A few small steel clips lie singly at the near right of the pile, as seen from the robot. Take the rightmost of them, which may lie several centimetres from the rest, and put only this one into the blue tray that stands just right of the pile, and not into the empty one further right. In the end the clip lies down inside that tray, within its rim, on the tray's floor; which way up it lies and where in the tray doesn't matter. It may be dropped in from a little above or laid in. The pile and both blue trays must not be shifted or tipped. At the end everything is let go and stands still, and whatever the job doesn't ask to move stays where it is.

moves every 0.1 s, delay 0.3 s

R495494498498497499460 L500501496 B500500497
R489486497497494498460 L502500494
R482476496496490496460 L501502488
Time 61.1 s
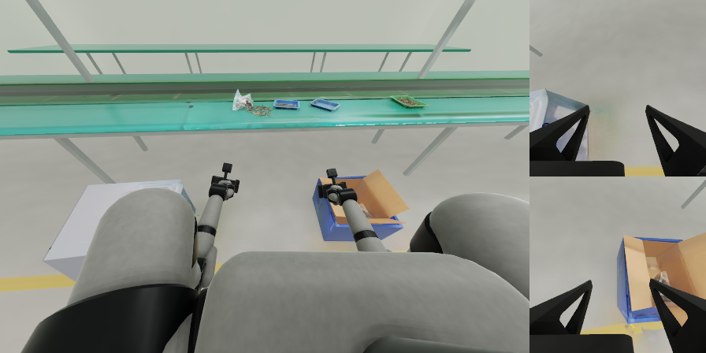C546 R589659382513567573598479501089e576604266 L449654387490564576598520496089e456603268

R477472494494487496475 L500504484
R485481495496491497491 L500504488
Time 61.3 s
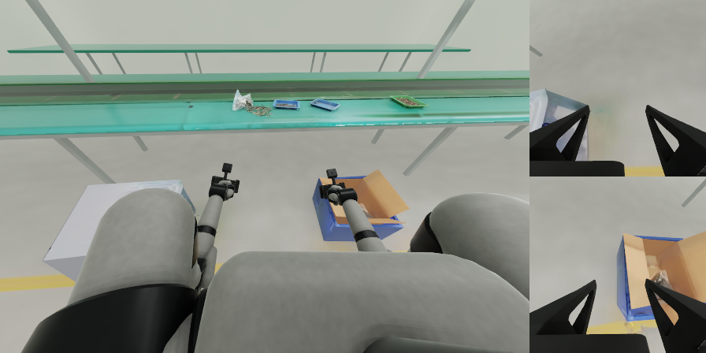C546 R588657381513569571597478504055e577604265 L449653386490563577598520496089e456604267

R488478497496491497500 L499504487
R481475493494489496500 L499502486
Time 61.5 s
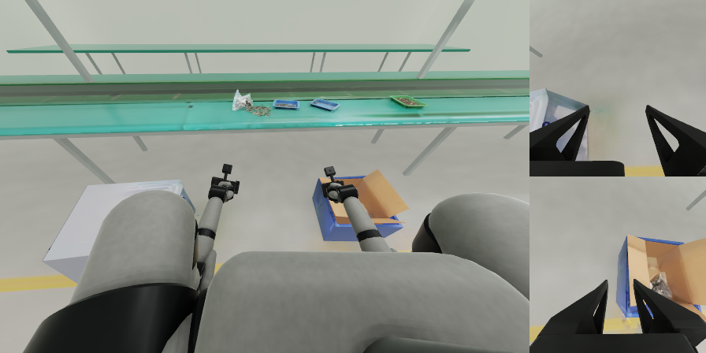C546 R583653379508572568596476513031e580603265 L449654384490563577598521495089e456604264

R480474496495489496500 L499503487e506506486
R482471498496489496500 L499505485e507507485
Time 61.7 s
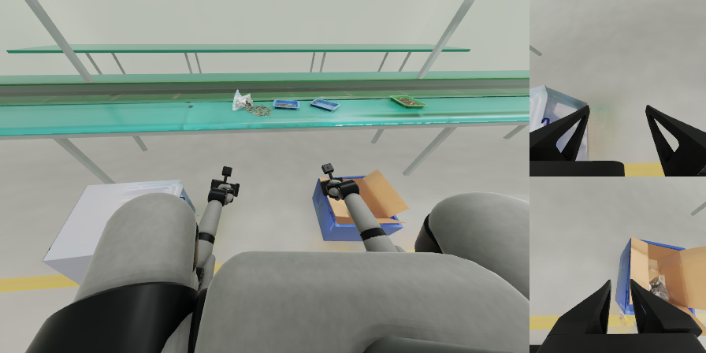C546 R581650378507574567595475518030e583601265 L449655381490563577598521495089e455605262

R480472494494488496500 L501504484
R480475495495489497500 L504503487
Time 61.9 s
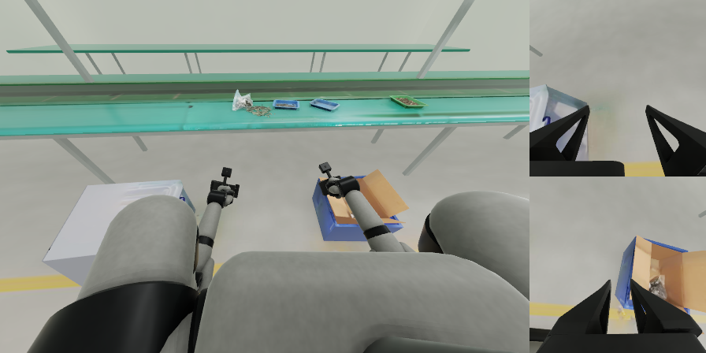C546 R577644377503576565593473527030e587599266 L448655379490563577598521496089e455606259

R482472496496489496500 L501504486
R481472493494488495500 L500503485
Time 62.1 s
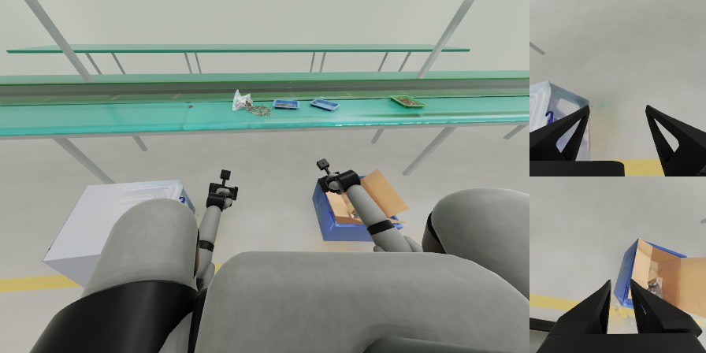C546 R573640376500580561589473535030e590596268 L449655376489563577598521496089e456607256

R481474494495489497500 L500503486
R484472497496490496500 L500504486
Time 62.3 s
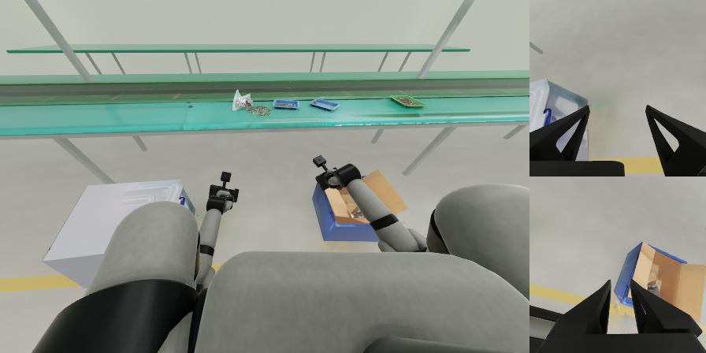C546 R570635375499581558586472542030e593592270 L449656373490563577598521496089e456608254

R481472493494488495500 L500503485
R480474493495489497500 L500502487
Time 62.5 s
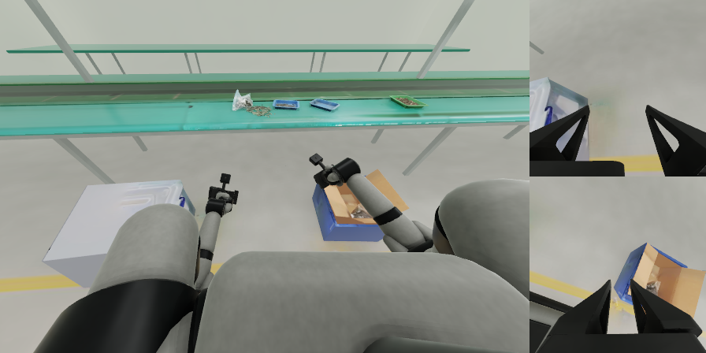C546 R565630374495584555582472550030e596588273 L449657370490563577598521496089e456608251

R484470497496490496500 L500504486
R481472493493489495500 L500503485e506503484
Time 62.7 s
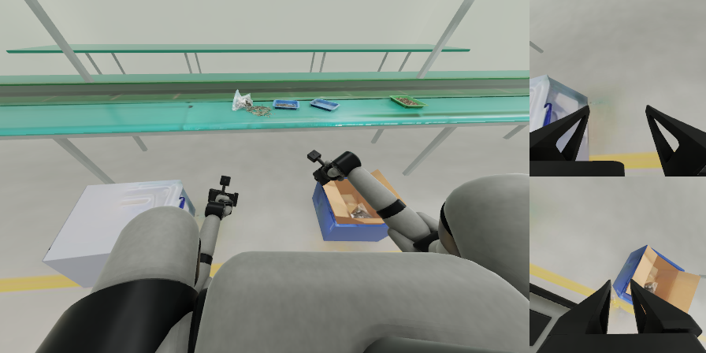C546 R561627372494587549577473558030e598583277 L449657368490563577598521496089e456609248

R482475493494490496500 L500501487e506503486
R486470497496490496500 L501503486
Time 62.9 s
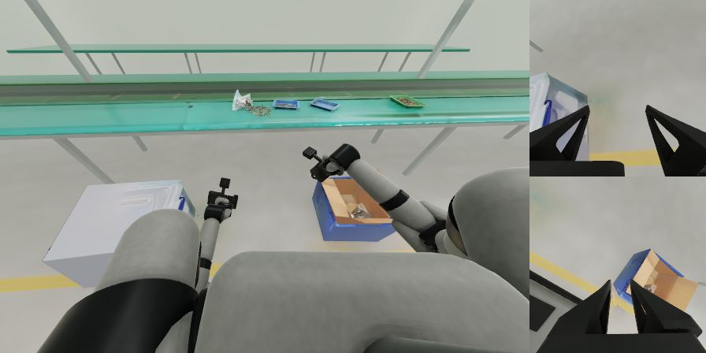C546 R558621371493588547572472563030e599577281 L449658365490564576598521495089e456609246

R484473493494489495500 L502502486
R484477493494490496500 L501502488
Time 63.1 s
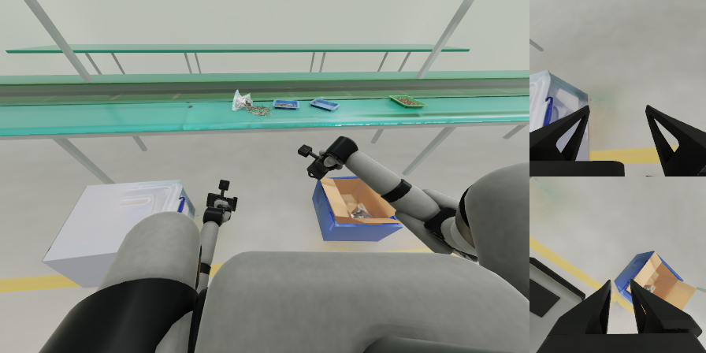C546 R552615370491590543566473570030e600571284 L448659362489564576598521496089e457609243

R486472497496491496500e499454516 L500503487
R483473493494489495500e495448516 L500502486
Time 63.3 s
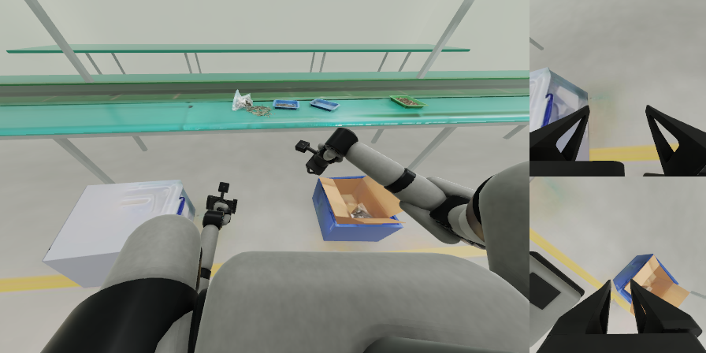C546 R548611368490592537559476577030e600564288 L449659359489564576598521496089e457610240

R485473497496490496500 L501501487
R484468500497490497500 L502503486
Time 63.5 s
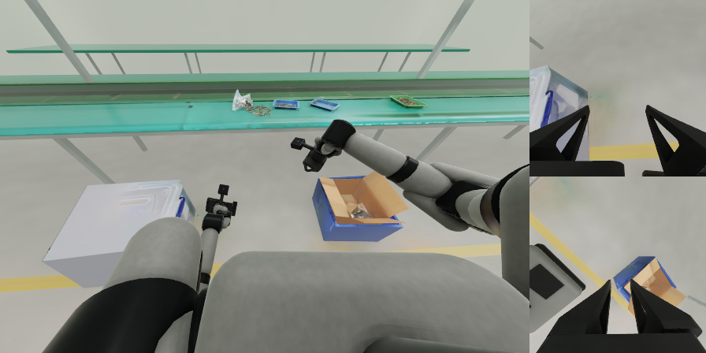C546 R545607366490594532554478581030e600555291 L449660357489564576598521496089e458610238

R479470495495488496500 L501502486
R479475494495489496500 L500501488
